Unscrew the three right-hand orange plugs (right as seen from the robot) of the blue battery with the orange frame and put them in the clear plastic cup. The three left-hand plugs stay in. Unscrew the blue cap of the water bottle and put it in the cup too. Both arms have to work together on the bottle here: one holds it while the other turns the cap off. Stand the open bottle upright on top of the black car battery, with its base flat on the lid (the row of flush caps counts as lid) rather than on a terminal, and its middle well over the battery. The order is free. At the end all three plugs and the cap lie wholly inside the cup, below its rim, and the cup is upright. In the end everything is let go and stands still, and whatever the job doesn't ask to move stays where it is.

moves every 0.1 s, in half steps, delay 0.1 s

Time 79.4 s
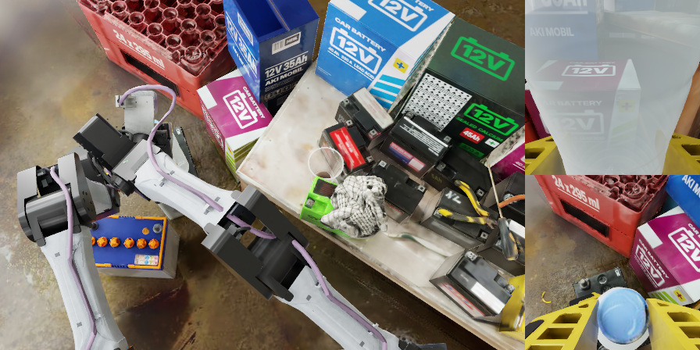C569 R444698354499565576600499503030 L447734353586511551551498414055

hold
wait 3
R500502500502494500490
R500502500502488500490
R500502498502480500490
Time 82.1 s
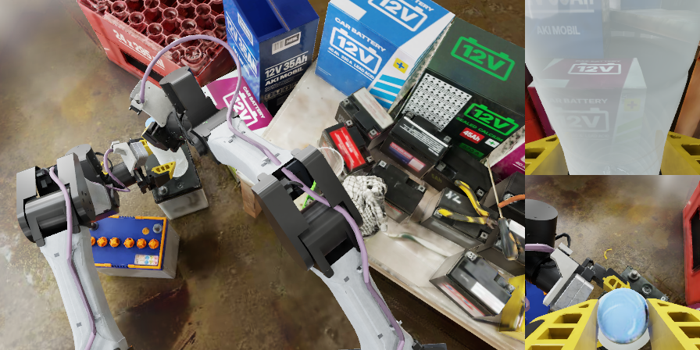C569 R442698354428564527537503593030 L445734354584511553554499416055

R498492482500452500490 L507498494
R498492484502456500490 L507498494
R500490484502458500490 L507498494
R501492485502462500490 L507498494
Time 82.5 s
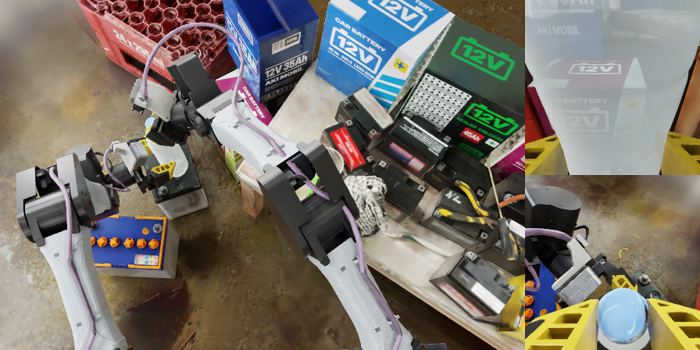C569 R442698354424564511517503598030 L445734354584511553554498416055

R501492485502464500490 L507498494
R501478487502474500490 L507498494
R503464487502484500490 L507498494
R501452487500490500490 L507498494
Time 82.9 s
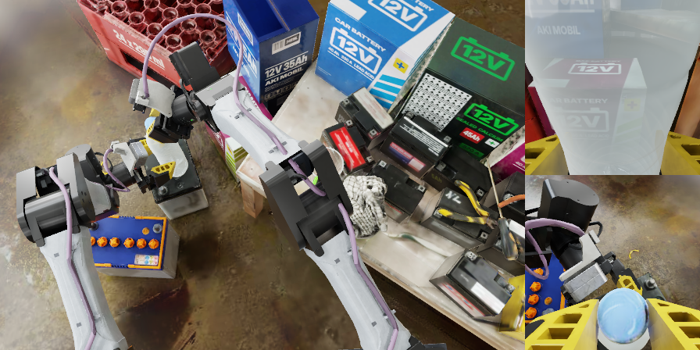C569 R442697354423564502505503600030 L445734354584511553553499416055

R502440489500494500490 L507498494
R502438491 L505498497
R502446491 L505498497
R503454493 L505498497
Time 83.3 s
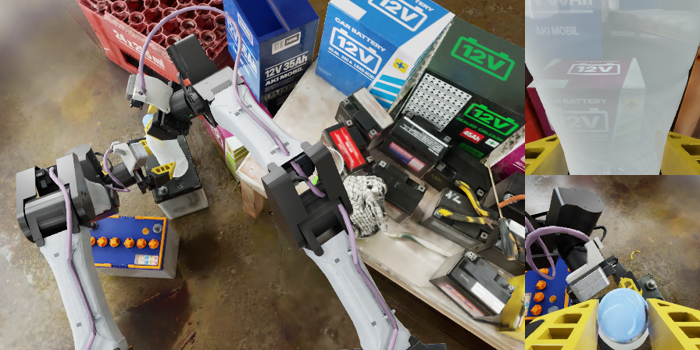C569 R442693353424565500504504600030 L445734353584511553553499415055

R501458494 L505498497
R501462494 L505498497
R501466494 L505498497
R501466496 L503498497
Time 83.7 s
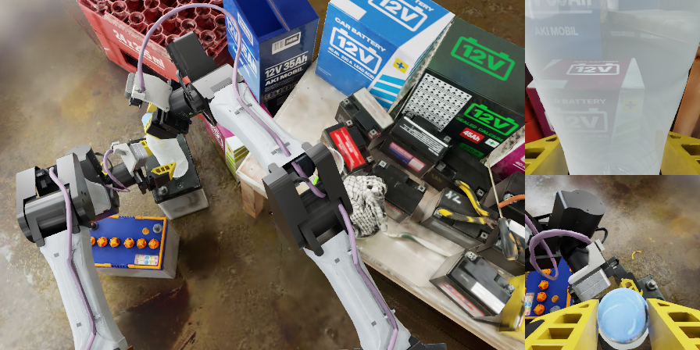C569 R442692353424565500503504600030 L446734353585511552553499415055

R501466494 L504498499
R501466496 L504498499
R501466496 L504498499
R501466496 L504498499
R501466496 L504498499
R501466496 L504498499
R501466496 L504498499
R499468496
R500470498
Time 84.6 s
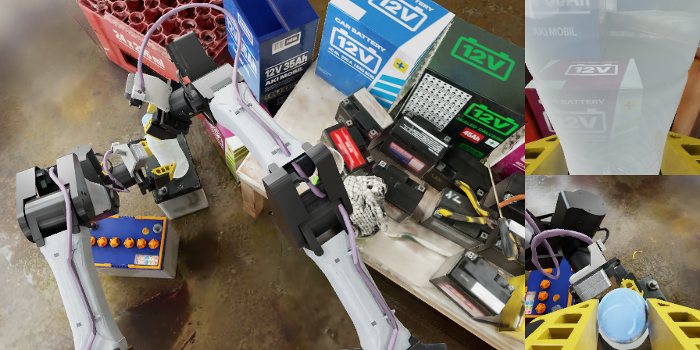C569 R442692353424565499502504600030 L446734353585511552552499415055

R500470498
R500468500
R500468500
R500468500
R500470500
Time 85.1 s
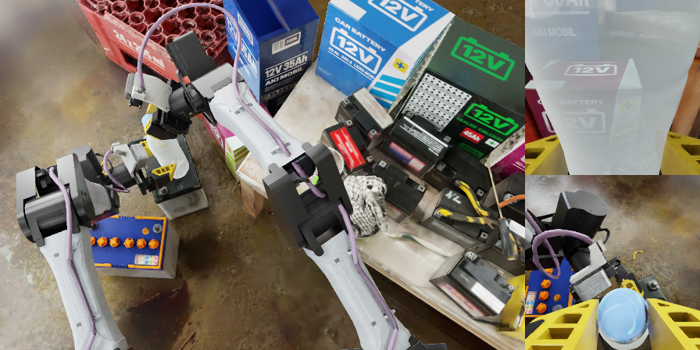C569 R442692353424565499502505600030 L446734353585510552552499415055

R500472500
R500472500
R502474500
R502476500
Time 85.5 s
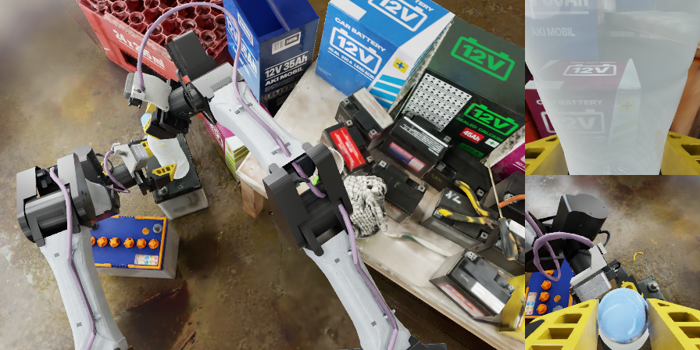C569 R442691353424565499502504600030 L446734352585510551552498414055

R502476500 L497498505
R502480500 L497498503
R502482500 L495498503
R502482500 L495498503
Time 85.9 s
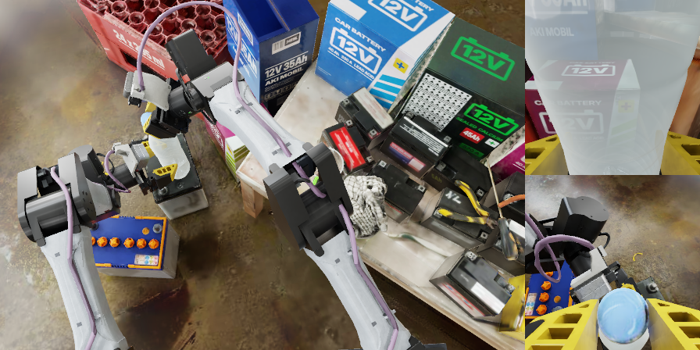C569 R442691353423564499502504600030 L447734352585510551551498414055

R510462498 L495498503500498502540
R518444496 L495498503500498502540
R545436490499512494490 L474494496501494504524
R568438484493524489490 L448486488503488505500
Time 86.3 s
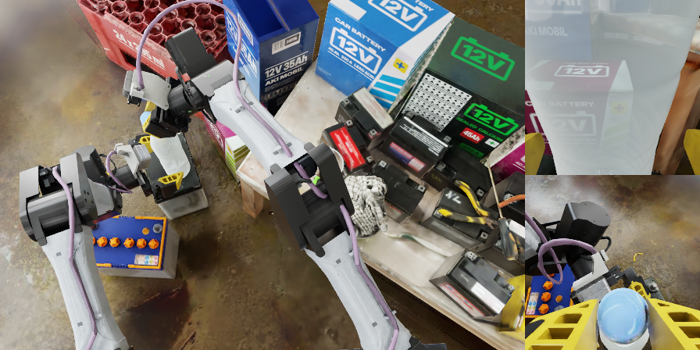C569 R442686352423564499502504600030 L449734351587510548549494413093

R565458489493524489490 L445484492506486507500
R575472503494532485490 L422474492512482509500
R584492509492540481490 L412472486513482511500
R584510501487538480490 L418474484513484511500
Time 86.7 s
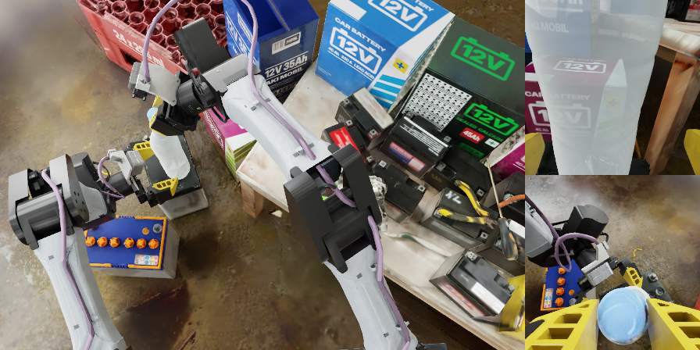C569 R452678348427568504512507599030 L443733346585509551552490415094

R589500502489542480490 L424474483513484513500
R593490503491544479490 L435480478511486514500
R585490503492540481490 L449486477509488512500
R589488502491542479490 L454490478502486516500
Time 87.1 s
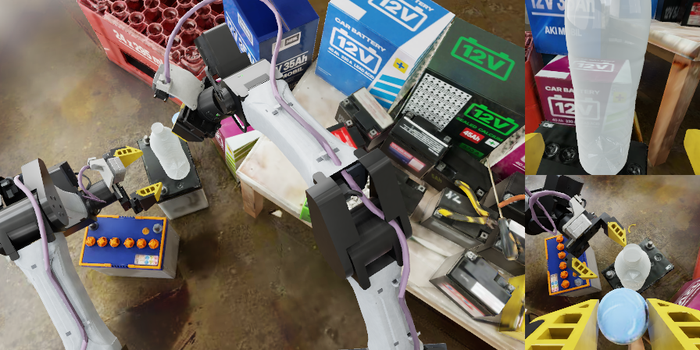C569 R463676346434574511528510595030 L436730341582509556557492418094

R598494496488544476490 L458490479495484522500
R592506489486540477490 L463492484493484522500
R600510487484542475490 L461498484484482530500
R604512486484544475490 L461506482477478534500
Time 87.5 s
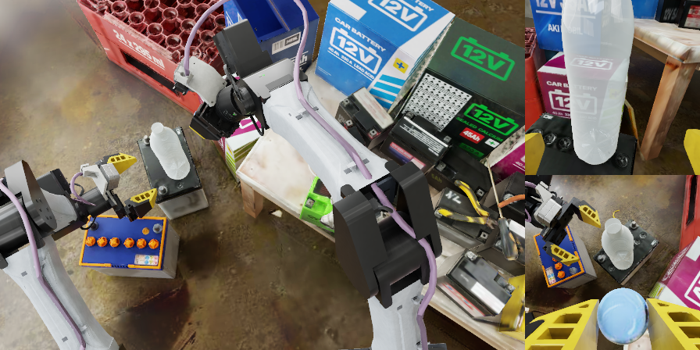C569 R474672345442579519543510590030 L434727337580514558560489420094

R595516486484540477490 L461512482477480534500
R601518483484540477490 L461514480474480537500
R605520482484542477490 L458516479472478537500
R598522481484538477490 L462514478474480537500
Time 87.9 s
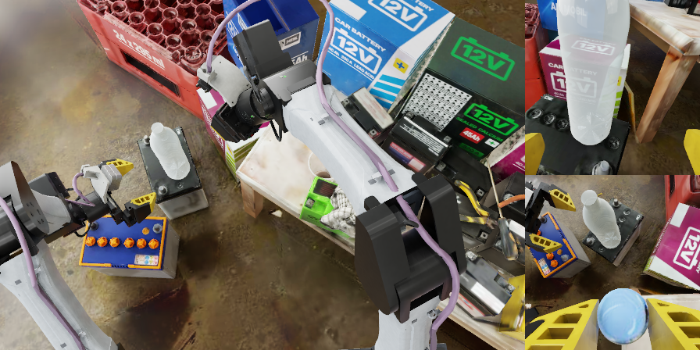C569 R486672343451584523558511581030 L434726333575529560565484426094

R602524480484538477490 L460514479472480537500
R606528479486538477490 L458516479469480536500
R605532475485536479490 L460516477471480534500
R607534475484538477490 L463514474469480534500
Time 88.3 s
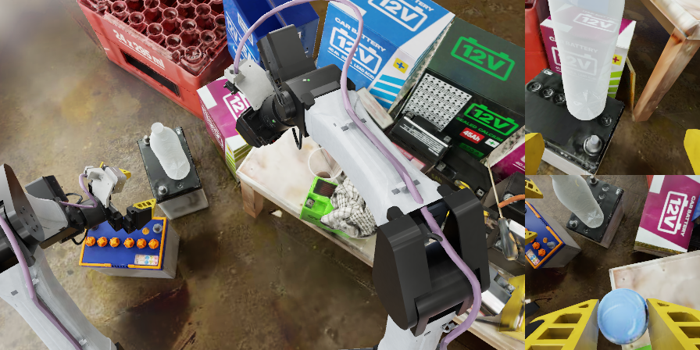C569 R499673341462589525570511570030 L434726328567544559571482432094

R608534477487538478490 L464516469467480534500
R601536474487536478490 L463514472469480534500
R604538472487536478490 L465512471465480537500
R607536473486536477490 L466514467462478538500
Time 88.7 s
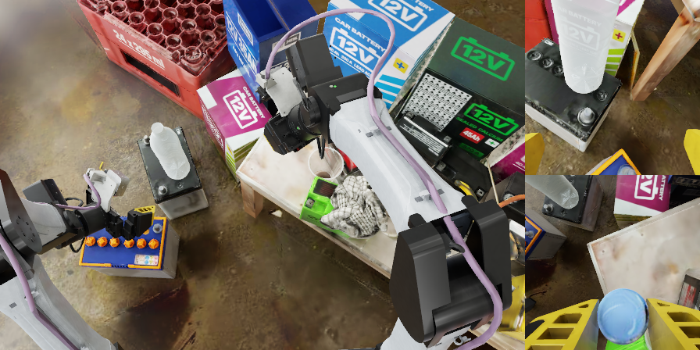C569 R511676339471592526580509559030 L433726323559559556578479440094

R589532475489530480490 L466512471469482534500
R583530477489528480490 L463512465465480535500
R578530476490526482490 L462514460462478538500
R572528475490524482490 L465512455456476539500
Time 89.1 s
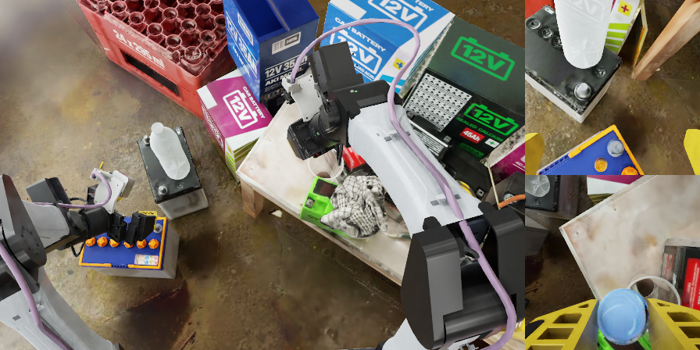C569 R521679337480595525587505549030 L433726318548573549584479449094

R566526476490522484490 L464510453452476542500
R548520478491516488490 L460514454450474542500
R534516480493512489490 L458516450448474543500
R528514481494510491490 L458518450448474543500
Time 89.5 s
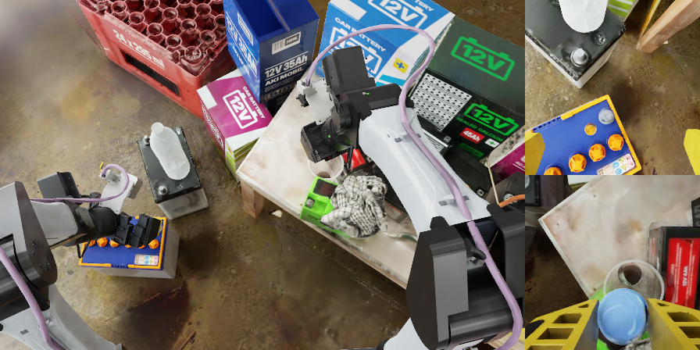C569 R526681336484596525590504544030 L434726313534587535590481461094

R526514481494510491490 L456518453448474543500
R525514484494510491490 L455524455452474542493
R525514484494508491490 L452528462461476542493
R525514484494508491490 L451526468471480535486
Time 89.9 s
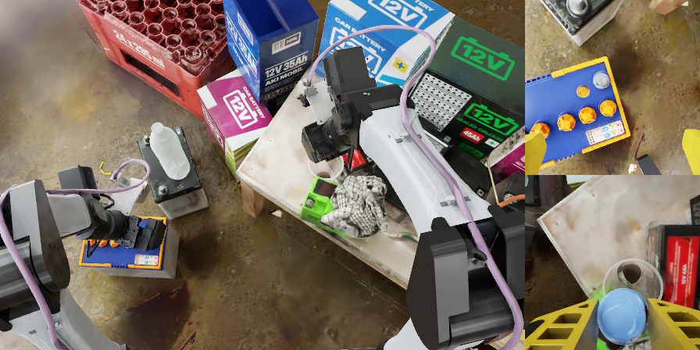C569 R527681336484596525590504544030 L434729307520596517595485473088

R525514482494508491490 L453534476474484531486
R525514484494508491490 L457538481476486528486
R525514484494508491490 L460538489477490526486
R525514484494508491490 L463530492481492525488
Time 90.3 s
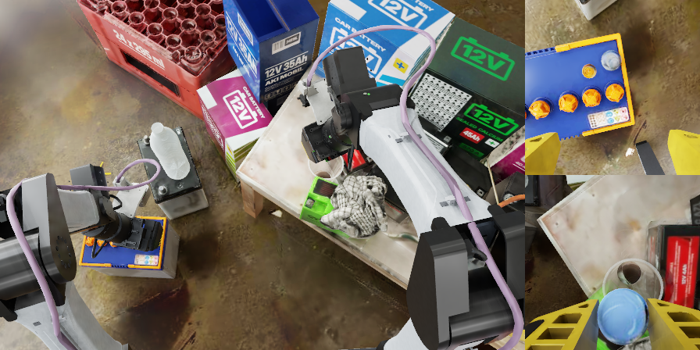C569 R527681336484596525590504544030 L433733304512599508598489481066

R525514484494508491490 L462526495485494524494
R525514484494508491490 L461520493489496521500
R521512485494508493490 L463522492486496520500
R516508488497506495490 L464522494486496520500
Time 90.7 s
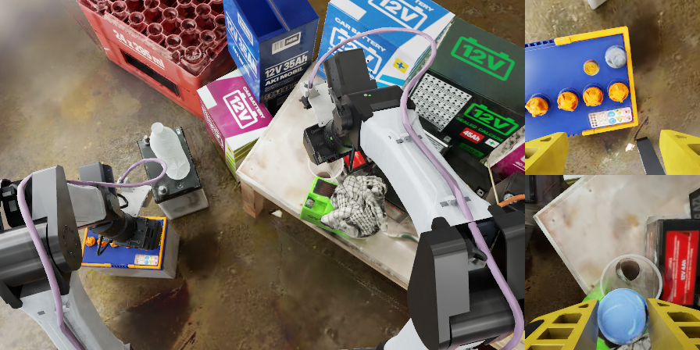C569 R528682334487596523591503542030 L433736304509600505598492484061

R507502494 L466522496486496520500
R503500497 L467518491488498519500
L467512489490498519500
L465510490491500516500
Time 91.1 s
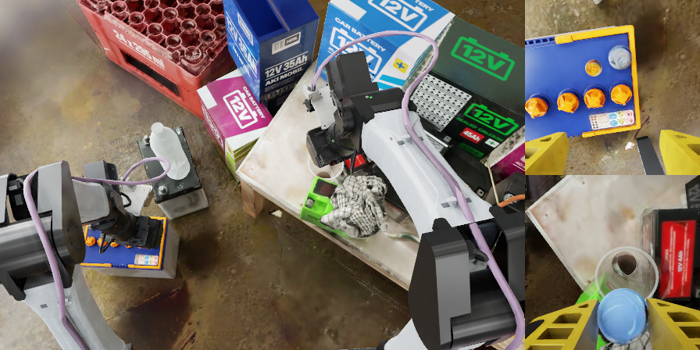C569 R529682334488597523591502541030 L432737304507600502599494486061

L465510492491500516500
L467510491491500516500
L467510491493502516500
L468508493493502514500
L467510491493502514500
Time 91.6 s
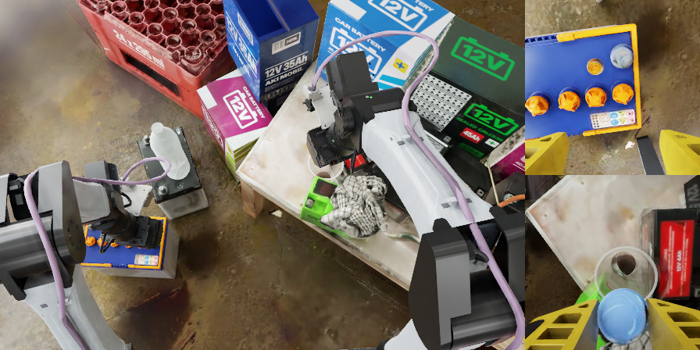C569 R529682334488597523591502540030 L432738304506600502599494486061

L468508493493502514500
L468508493493502514500
L468510493493502514500
L468510493493502514500
L468508493493502514500
L468508493493502514500
L468508493493502514500
L468510493493502514500
L467510491493502514500
L471508492493502514500
L474506494494502512500
L474506494494502512500
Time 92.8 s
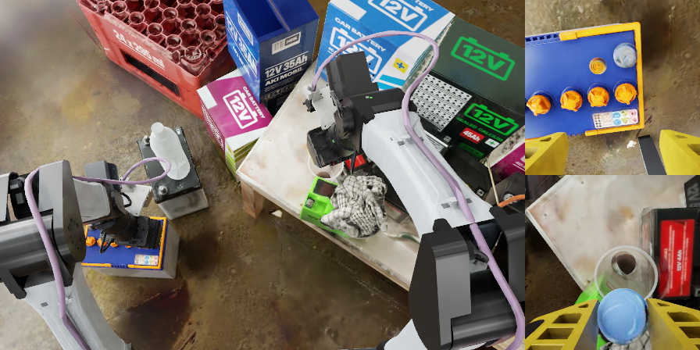C569 R529682334488597523591502540030 L432738304505600501599495486061

L474506494494502512500
L476506493494502512500
L476506493494502512500
L474506494494502512500
L474506494494502512500
R502520501 L474506494494502512500
R503540503 L476506493494502512500
R504556507 L476506493494502512500
R504558516 L480504494496502509500
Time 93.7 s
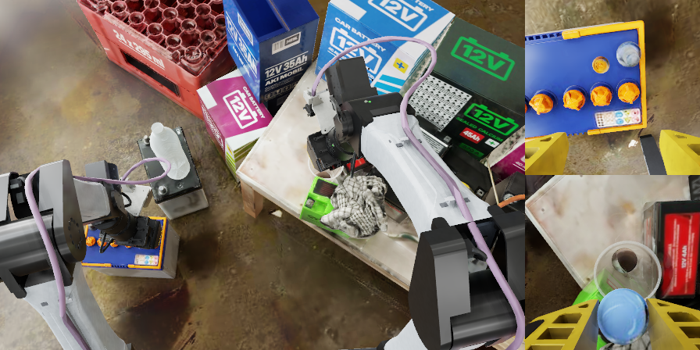C569 R530686332489597522591502540030 L431738304503600501599497486061

R503546520 L483502496496502507500
R503548520 L483502496496502507500
R502548516 L483502496496502507500
R501544514 L483504496497502507500
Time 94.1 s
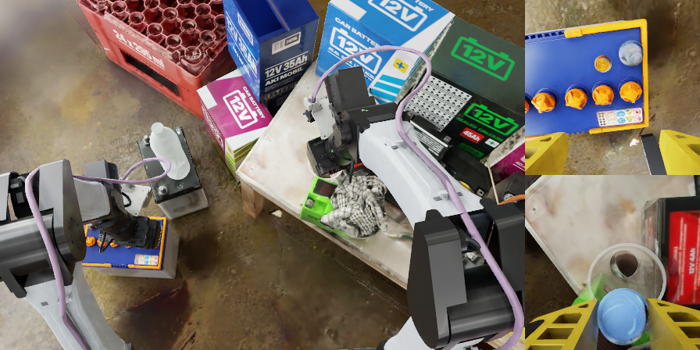C569 R530691333488597523592501540030 L431738304503600500599497486061

R503544512 L484504493497502507500
R503540512 L484504493497502507500
R502538510 L484504493497502507500
R502540508 L485504495497502507500
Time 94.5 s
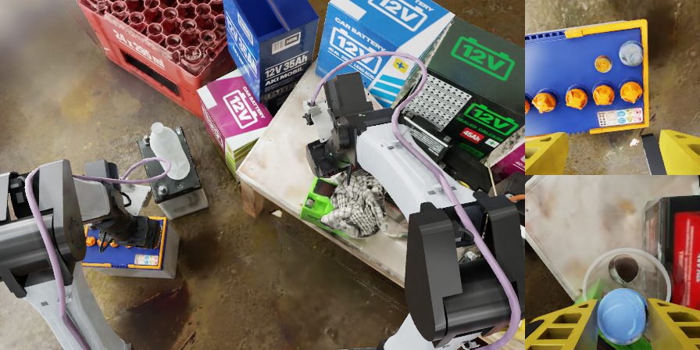C569 R530694334488596524592501540030 L431738304503600500599497486061

R502534508 L484504493497502507500
R502534508 L486504495497502505500
R502534508 L486504495
R501536506 L486504495
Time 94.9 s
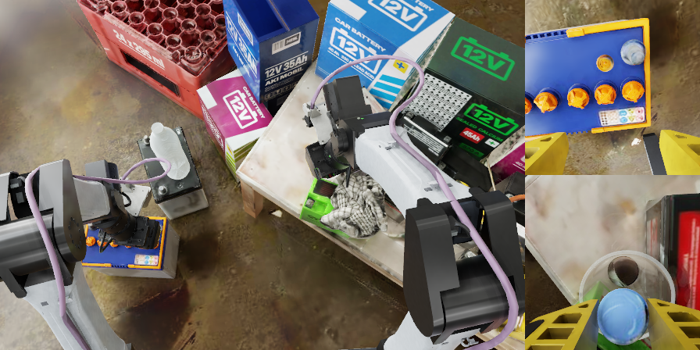C569 R530696334488596524592501540030 L430738304502600500599498486061

R503532503 L487504497
R503528505 L487502497
R501522506 L487502497
R501522506 L487502497
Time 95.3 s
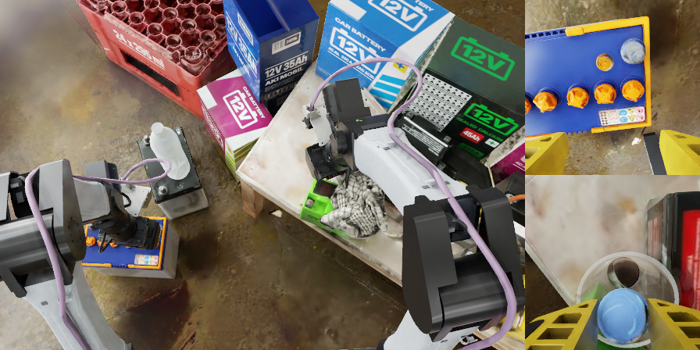C569 R530698334488596524592501540030 L430738304502600500599498485061

R503522503 L487502497
R503522503 L487502497
R503522503 L487502497
R503522503 L487502497
R503522503 L489502498
R503520503 L494500499
R501510504
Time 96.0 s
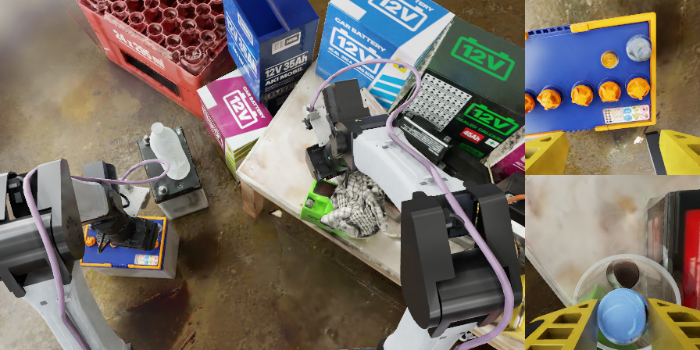C569 R531700334489597523592502540030 L429739303501600499599499485061

R499502504
R499498504
hold
hold
R499500502500498500514 L500500500500500502493
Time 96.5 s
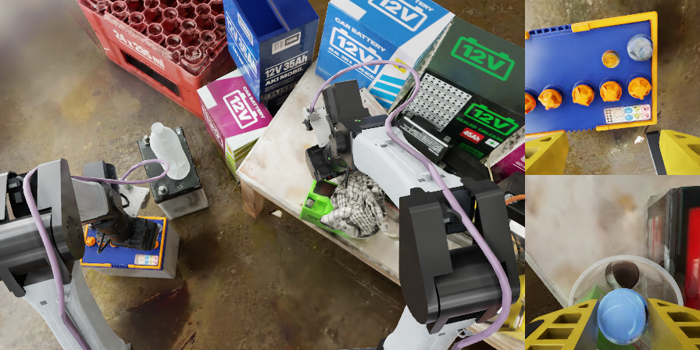C569 R531700334489597523592501540030 L429739303501600499599499485061

R499500502500498500508 L500500502500500502493
R500500502500500500505 L500500502500500500493
hold
hold
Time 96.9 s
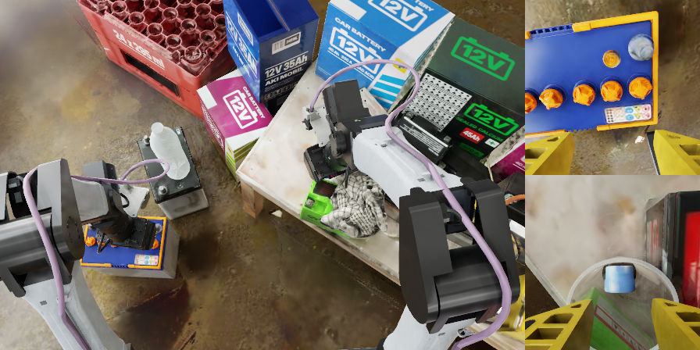C569 R531700335489597523592501540038 L429739304500600499599500485052

hold
hold
hold
R500476498 L500504500500516500493
R500452500 L500508500500532500493
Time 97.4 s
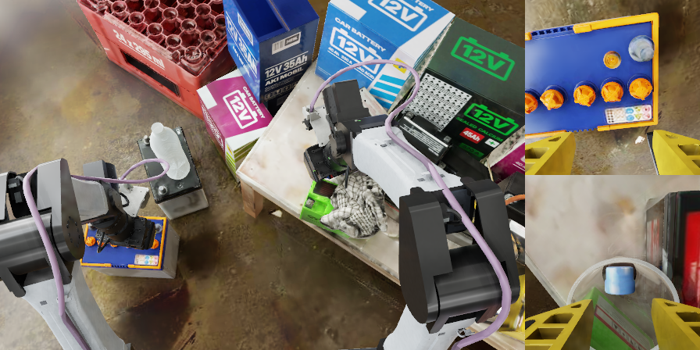C569 R531700334489597523592501540038 L429739304500600499599500484048

R499422502 L500510500500540500486
R499400504 L500510500500542502489
R499386502 L499508504502542501494
R501378496 L497508507504540501500
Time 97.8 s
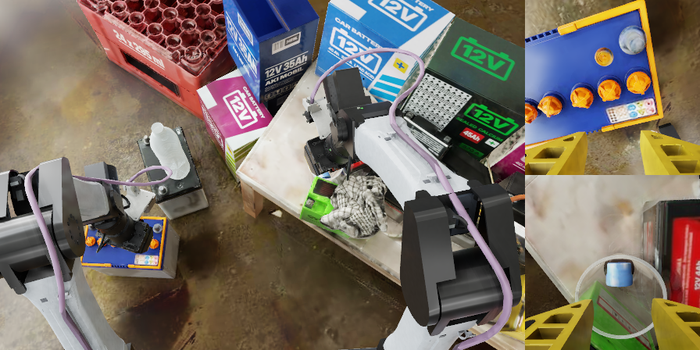C569 R531691336489597522592501540038 L429740302500600497594499466035

R506382490 L498508509504540501500
R509386486 L500510508504540501500
R509416484 L500506508504530501500
R520420479500502500500 L500506508504532501500
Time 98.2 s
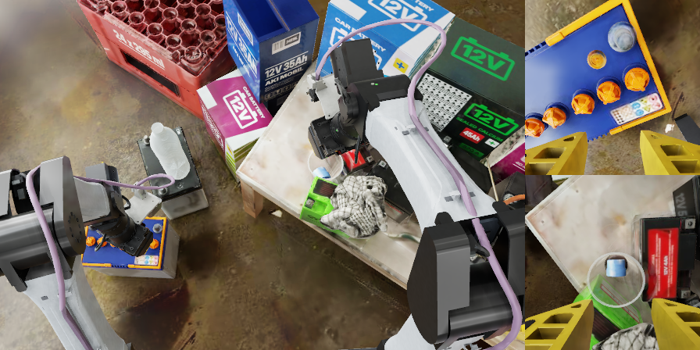C569 R531676337489597523592501540038 L428741302500600497587498450035

R531418472500504500500 L498508509504538499500
R531416476502506501500 L500508508504536499500
R542412476509516502500 L500510508504540499500
R551416472513526501500 L500510508504542499500
